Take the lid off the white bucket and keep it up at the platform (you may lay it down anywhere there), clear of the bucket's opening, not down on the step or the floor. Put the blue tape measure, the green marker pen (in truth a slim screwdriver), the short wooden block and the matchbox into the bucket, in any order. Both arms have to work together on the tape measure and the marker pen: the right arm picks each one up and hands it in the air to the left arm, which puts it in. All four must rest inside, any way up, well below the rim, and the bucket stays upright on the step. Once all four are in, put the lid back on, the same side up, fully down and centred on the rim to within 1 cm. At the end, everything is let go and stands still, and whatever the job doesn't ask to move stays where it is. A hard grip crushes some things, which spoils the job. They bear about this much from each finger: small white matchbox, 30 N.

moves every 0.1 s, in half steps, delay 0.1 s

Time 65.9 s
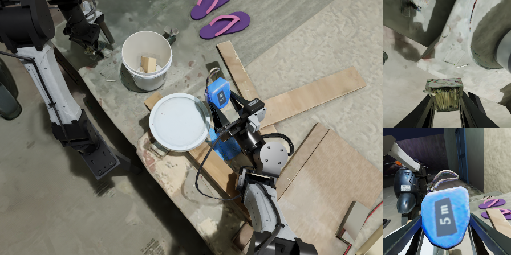C574 R517645308446490584582515555058 L409696380498600491595499470034

L586370494531484497500
L599402493536482497500
L583440489530480496500
L578460497533476496500
L579460510541474498500
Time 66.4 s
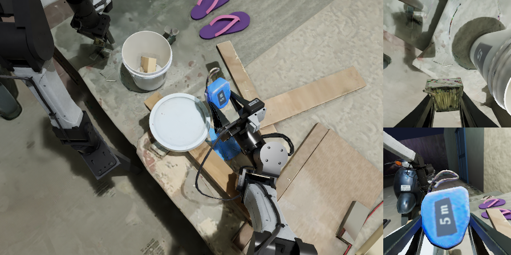C574 R517645308446490584582515555058 L425681378498600505596504473034

L568456515541476498500
L575448522546476498500
L572448526548472498500
L560452522545474501500
L566452520547474500500
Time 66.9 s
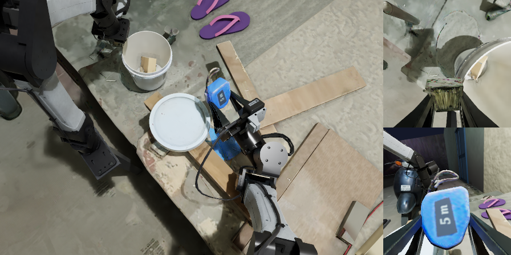C574 R517645308446490584582515555058 L440681378497597522598507482034

L569450524551472499500
L557450524547472497500
L562460525549472496500
L563470527552470496500
L553474526549472496500
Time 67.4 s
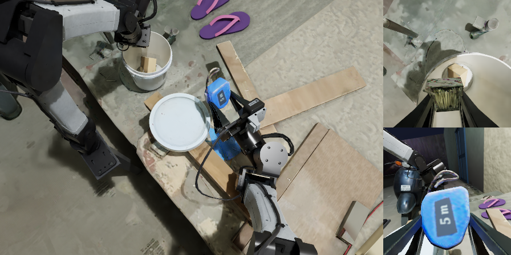C574 R517645308446490584582515555058 L454680378494592539599511490034

L535504523539478495500
L510532524530480496500
L496552524524480497500
L501528521520486497500
L503516524520490495500
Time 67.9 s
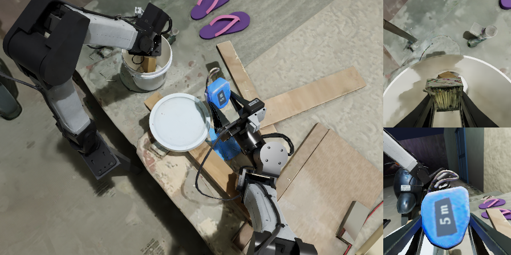C574 R517645308446490584582515555058 L460689379489585551599512500034

L504504526522492494500
L504512521517494494500
L499516514514494496500
L501500516512494497500
L503492517514494496500
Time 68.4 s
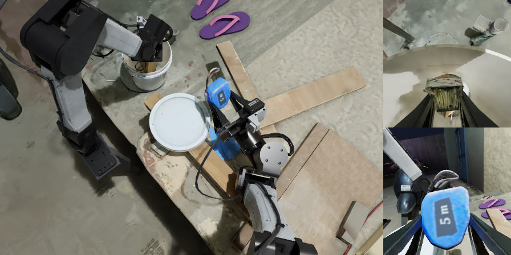C574 R517645308446490584582515555058 L460698380489584554599512503034

L502490518512494497500
L499494514512494497500
L496496509509494499500
L496496509509494499500
L497494511509494499500
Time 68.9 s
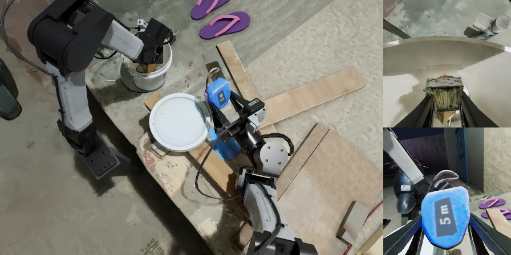C574 R517645308446490584582515555058 L460702380490583555599511503034

L497494511511494498500
L496490509509494499500
L496484509509494499500
L496480509509494499500
L496480509509494499500
